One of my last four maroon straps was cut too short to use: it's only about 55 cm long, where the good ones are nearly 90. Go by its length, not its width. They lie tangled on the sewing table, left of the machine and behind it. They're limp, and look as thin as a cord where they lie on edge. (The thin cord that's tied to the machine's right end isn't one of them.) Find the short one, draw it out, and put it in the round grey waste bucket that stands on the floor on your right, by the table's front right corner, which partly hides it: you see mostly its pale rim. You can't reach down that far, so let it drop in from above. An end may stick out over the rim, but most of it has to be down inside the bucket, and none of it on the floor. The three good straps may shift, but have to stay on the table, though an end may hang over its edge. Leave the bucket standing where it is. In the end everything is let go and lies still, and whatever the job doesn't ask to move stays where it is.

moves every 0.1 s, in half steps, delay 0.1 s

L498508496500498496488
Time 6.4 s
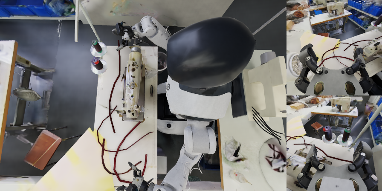C580 R446713374407528475473500596121e566738365 L466704177411525539541503591120e571729199

L498518492500496492488
L494538486498494486480e527486479
L493552482499490480487e535480471
L491580474497486468481
L489592470497484462487
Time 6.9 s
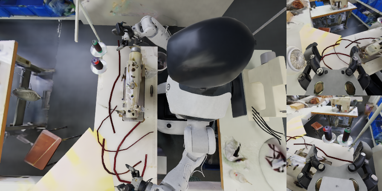C580 R446713374407528475473500596121e566738365 L465713173412536532534499594096e574727195

L485604464497482458481e507476458
L481610459497480456487e504470446
L487620460495480452481
L485620462497480452487
L481614461497480454481
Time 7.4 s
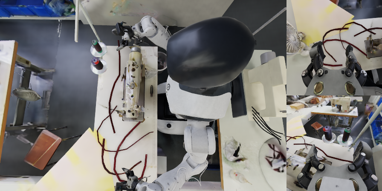C580 R446713374407528475473500596121e566738365 L462741162429569515514492599067e572722186

L481612459497480454487e450466443
L481614459497480454480e440458440
L485616456495480452487
L485608462497482456492
L483594465497482460500
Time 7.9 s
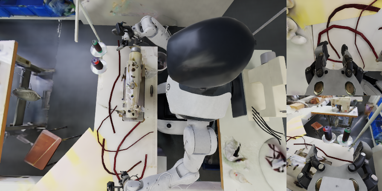C580 R446713374407528475473500596121e566738365 L458771151462592502491494599041e556716176

L485574472497484468500e410474493
L485558478499488476500e420474498
L491538478498492484500
L492526490498494488500
L494512498
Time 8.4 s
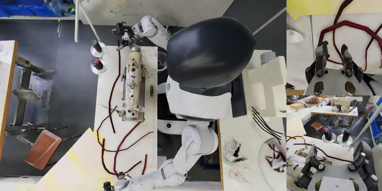C580 R446713374407528475473500596121e566738365 L456787145485599497479500598040e538712176

L496504502
hold
hold
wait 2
L498508500
L500516500
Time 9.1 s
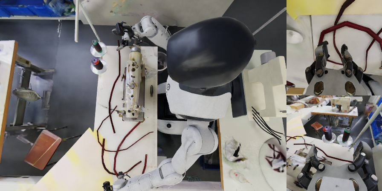C580 R446713374407528475473500596121e566738365 L456788144486599497479500598040e535711177

L500532500
L500544498
L502548500
L502544500
L502532500
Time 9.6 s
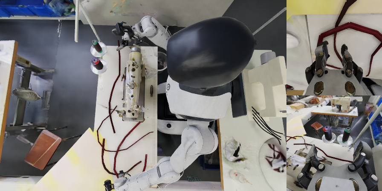C580 R446713374407528475473500596121e566738365 L456797144486599496479501598040e532712179

L500524502
L500516502
L500510502
L500506500
L498506500
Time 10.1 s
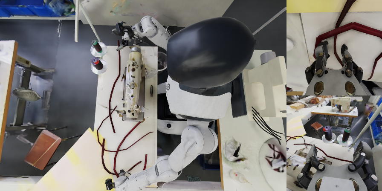C580 R446713374407528475473500596121e566738365 L456802144486599497478500598040e529712181

L498504502
L500504502
L502504504
L502504504
L502504504
L502504502
L502504502
L502504502
L502504502
L502504502
L502504502
L502504502
L502504502
L502504502
L502504502
L502502502
L502500502
L502500502502500500478
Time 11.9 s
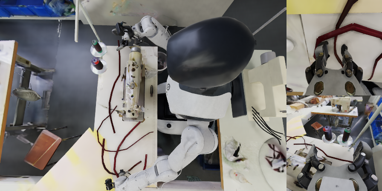C580 R446713374407528475473500596121e566738365 L455802144486599497479500598040e528712181

L502500502502500500478
L502500500500500500486
hold
hold
hold
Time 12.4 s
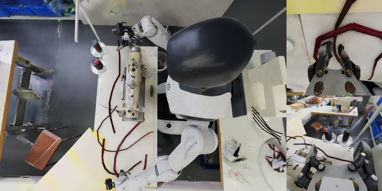C580 R446713374407528475473500596121e566738365 L455802144486599497479500598019e529712181

hold
L500500500500500500491
L500502500500500500491
L500502500500500500492
hold
L498502500500500500490
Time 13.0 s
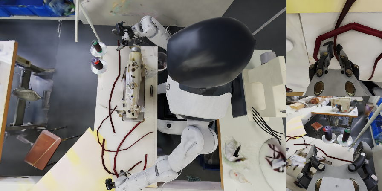C580 R446713374407528475473500596121e566738365 L456802144486599497479500598008e529712181

L498502500500500500493
hold
hold
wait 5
L502496502
L504492502
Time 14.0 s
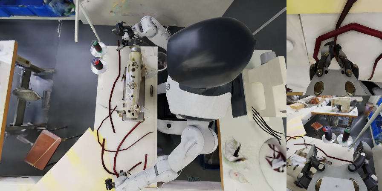C580 R446713374407528475473500596121e566738365 L456802144486599497479500598002e529712181

L514480504
L520470505
L536460511498504502498
L547454519500506502498
R504496494500496500500 L567446530498506502498
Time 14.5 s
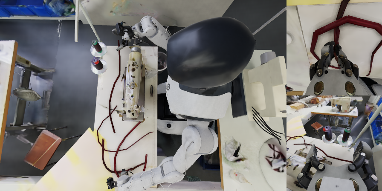C580 R446713374407528475473500596121e566738365 L461796148486599498480499598002e540714178

R510492486500494502500 L577438538498506502498
R521482475500488502500 L583430548498512504498e621466459
R531476463498482504500 L583426552498514508498e621450457
R541466451498476506500 L568418556496516514498
R550460439498472504500 L556412562497516518498
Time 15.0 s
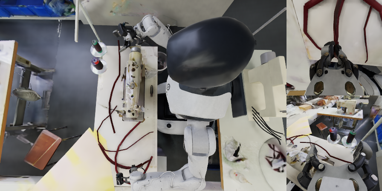C580 R451708367410525464463501593121e568737366 L479780160480598499488499599002e567709171

R560450426498464506500 L530400561501518524498e586454492
R568444416496460508500 L514396560501520528498e574456496
R567446408496460508500 L490386556499520534498
R561448402498460508500 L474382559503522538498
R553454391496460508500e499482540 L462374557503522542498
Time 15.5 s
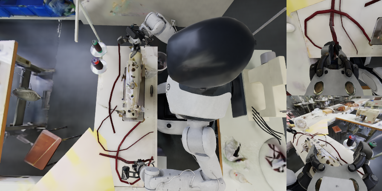C580 R467694345426517435434502575121e572735373 L482755176457590506506496600002e587702171

R545456385496462508500e487486536 L460372557503520542498e524498513
R537464379496464506500 L460372557505518542498e516504512
R530464373494466506500 L462376553505518542498
R518468368494472506500 L463376551507516544498
R508472364494474506500 L463374549509514544498
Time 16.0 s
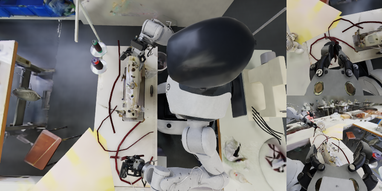C580 R476685316449510415414501552121e565733377 L472724191429568520525497597002e591705176

R500474362492478506500 L465374547511512544498
R490478366492482504500 L465374547513512544498
R482482367494488504500 L467376545513510544498
R472486369496492504500 L469378543515510542498
R464490371496498502500 L471382545515510542498
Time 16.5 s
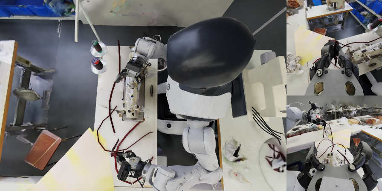C580 R472681283460504408408500540121e546736365 L463693203412533534535498593002e586711179

R456494375496502502500 L471384545515510542498e446532506
R461496389496502502500 L477396541513510536498e444528504
R463498403496504500500 L479406537511508532498
R468498423 L481426527509506524498
R474500437498502500500 L485442524507506520498
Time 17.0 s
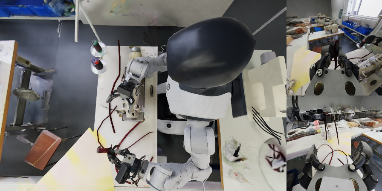C580 R461680256457501410410500543121e535735347 L456667213410499543543499590002e575717180

R481500459 L490460516504504514498
R489500470500502500500 L494474512502502508498
R494498486 L498486506
R500496494 L500494504
hold
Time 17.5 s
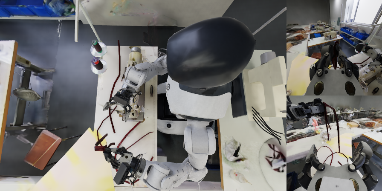C580 R458681248455501411411500545121e532733341 L454660215411489545545499589002e570718179

hold
hold
hold
hold
hold
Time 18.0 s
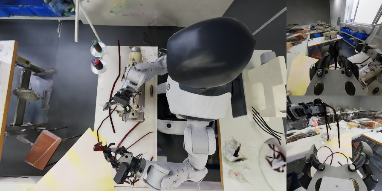C580 R458680248455501411411500545121e532733341 L454660216411489545545500589002e570718179

hold
hold
hold
hold
hold
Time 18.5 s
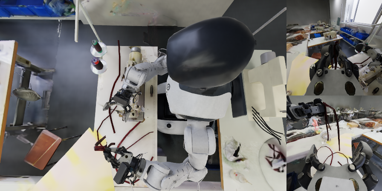C580 R458680248455501411411500545121e532733341 L454660216411489545545500589002e570718179

hold
hold
hold
hold
hold
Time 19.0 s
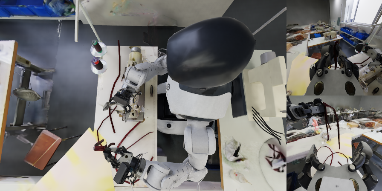C580 R458680248455501411411500545121e532733341 L454660216411489545545500589002e570718179

hold
hold
hold
hold
hold
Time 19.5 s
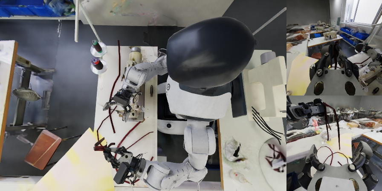C580 R458680248455501411411500545121e532733341 L454660216411489545545500589002e570718179

hold
hold
hold
R496504494500498500500
R492506486500494500500
R485512468500486500500
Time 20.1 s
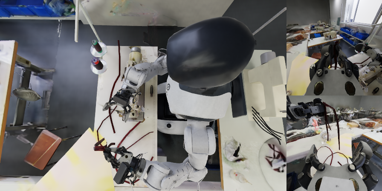C580 R457680247456501410410500544121e531732340 L454660216411489545545500589002e570718179

R477516455500482500500
R466522443500478500500
R462524433500474500500
R462524425500476500500
R464520423500480500500
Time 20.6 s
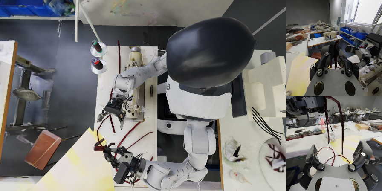C580 R451685233474500404404499526121e522726336 L454660216411489545545500589002e570718179

R472514419502486498500
R474510419502490498500
R486504426500494500500e465454471
R488502438e469458481
R493502458
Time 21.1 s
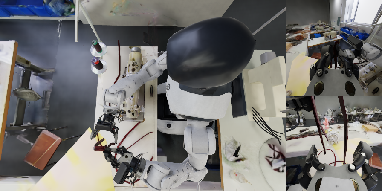C580 R445688214483500401401500517121e512715326 L454660216411489545545500589002e570718179

R497502472
R496502488500500500460
R498500496500500500460e492494506
R498500500500500500460e494496508
R498502502500500500460
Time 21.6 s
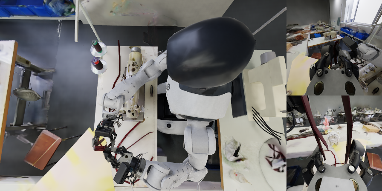C580 R444688209483500401401500517084e509711324 L454660216411489545545500589002e570718179

R498502502500500500460
R498502502500500500460
R498502502500500500460
R500502502500500500466
R500500500500500500482
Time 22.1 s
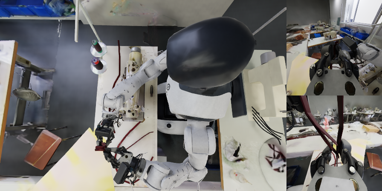C580 R444688209483500401401500517011e509711324 L454660216411489545545500589002e570718179

hold
hold
hold
hold
hold
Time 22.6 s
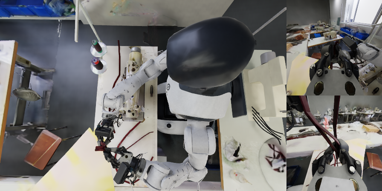C580 R444688209483501401401500517003e509711325 L454660216411489545545500589002e570718179

hold
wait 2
L500500500500500500540
L500500500500500500540
L500500500500500500538
L500500500500500500518
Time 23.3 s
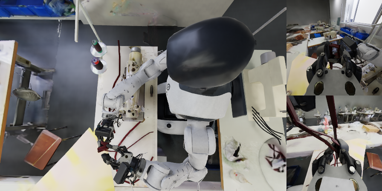C580 R444688209483500401401500517003e509711324 L454660216411489545545500589037e570718179

L500500500500500500506
hold
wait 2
R502500502
R502500504
R507498518 L502502492500500500507
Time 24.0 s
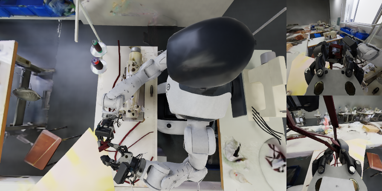C580 R444687209483500401401499517003e509711325 L454660216411489545545500589048e570718179

R511498532502502498498e499516538 L504502484498500498507
R521492551500504498498e504528554 L509508464498500494510
R530490563502504502498 L511510450496500492506
R542484583502506500498 L514512428494498490510
R545480597502506500498 L518512416494498490507
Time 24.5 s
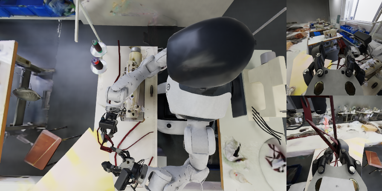C580 R449685220481502402402500519003e511717335 L457661209411494546546500589061e572716178

R551476613500506500498 L521514409494496488507
R555474622502508500498 L521516409494498488500
R556474626502510500498 L518512422494498490500
R554474626502508500498e554530574 L514510432496496490500
R550482627502508500498e558526574 L509506456496498494500
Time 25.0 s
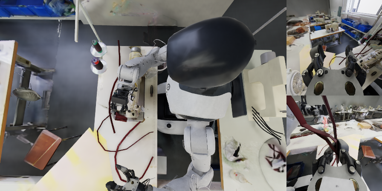C580 R463678248475503403403500525003e521726355 L462665189411505546546500589068e576712175

R544484631502510500498 L505504470
R542492633504510500498 L502502486
R538496633504510500498 L502502494
R532502635504510500498
R530506637504510500498
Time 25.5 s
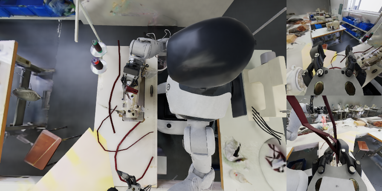C580 R475674281470505405405500531003e536728375 L463665184411508545545500589068e576711174

R526510639506512498498
R524512639506512498498
R522514639506516498498e607490533
R520518639506522496498e606496511
R520520639504528496498
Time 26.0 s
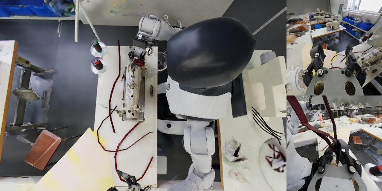C580 R482675315461508408408500539003e560726389 L463665184411508545545500589068e577711174

R518522639504532494498
R516526639506538494498
R514530640506544494498
R514532640504548494498e597488467
R514532640504550492498e593482469
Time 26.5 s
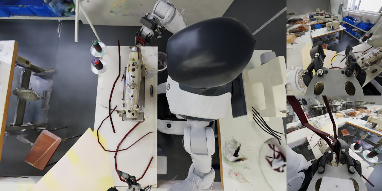C580 R486680350435513425425500566003e582727383 L463665184411508545545500589068e577711174

R514538638506550490498
R514536638506550492498
R522538633504548492498e547494461
R528542625504546490498e549488465
R541554611506540484498
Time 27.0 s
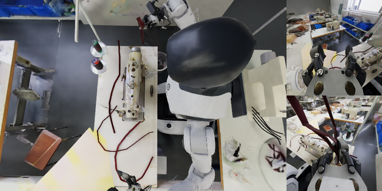C580 R490689384411520460459501591003e597725374 L463665184411508545545500589068e577711174

R549558597505534482498
R562568584505528480498
R572576574505524478498e561464462
R584586560505518474498e575448460
R595596551505514468498
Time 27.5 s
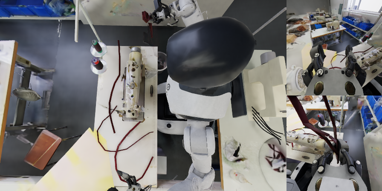C580 R504705406408535485484501599003e608721364 L463665184411508545545500589068e577711174

R599598545503514468498 Le490504502
R599596543503514468498e549450463 Le490504502
R595600543501514472498e543454467
R591606539501512472498
R579610536499514478498
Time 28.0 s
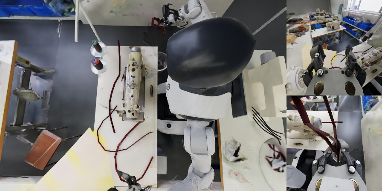C580 R527730418419558497496500600003e620711355 L463665184411508545545500589068e576711174

R569610534499516482498e509490476
R555614532498518486498e518478487
R555624530498516486498
R545630527496518490498
R535630527496520494498e474534491
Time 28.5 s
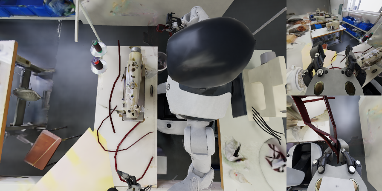C580 R543759427428569508511499599003e620711350 L463665184411508545545500589068e576711174

R527630525496522498498e468538491
R527632523496524496498
R522634517496528496498
R516634514496530498498e472528501
R512636508496534498498e476520507
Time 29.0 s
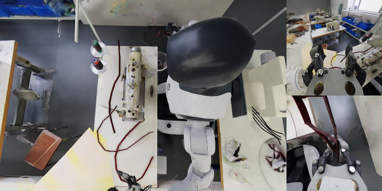C580 R551792434435572523533500595003e611722347 L463665184411508545545500589068e576711174

R516638502496536492498
R504636496494538494498
R494632492494540496498
R488626492494540496498
R484620490494538498498
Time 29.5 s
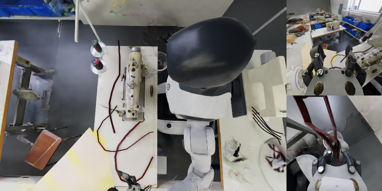C580 R554826436450576541563499578003e599730348 L463665184411508545545500589068e576711174

R478610493492536496498
R476604493492534496498
R470584495494526498498
R472572493494522496498
R476554497494518496498
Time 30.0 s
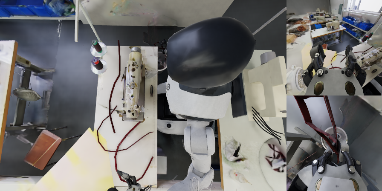C580 R551852434467580550583500556003e580737355 L463665184411508545545500589068e576711174

R478542497494514498498
R486526502498508498498
R490518502498506500498
R496508502
hold
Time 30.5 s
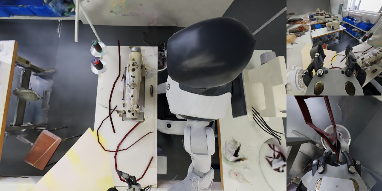C580 R547861433473582550588500547003e568737366 L463665184411508545545500589068e576711174

hold
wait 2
R504500504
R508500506
R510498506
R508498506
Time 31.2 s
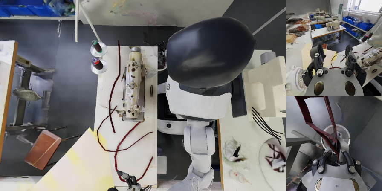C580 R548861434473582550588500547003e567737368 L463665184411508545545500589068e576711174

R512498506
R512500504
R508500504
R504500502
hold
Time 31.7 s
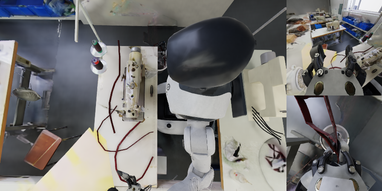C580 R550861435473582550588500547003e567736369 L463665184411508545545500589068e576711174

hold
hold
hold
R500500498500498500540
R500498498500498500540
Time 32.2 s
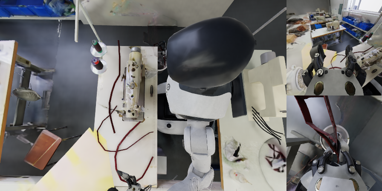C580 R550860435473582550588500547007e567736369 L463665184411508545545500589068e576711174

R502498500500500498540
R506500500500500498538
R504498502500500500526
R500498502500500500513
R504490504502496500500
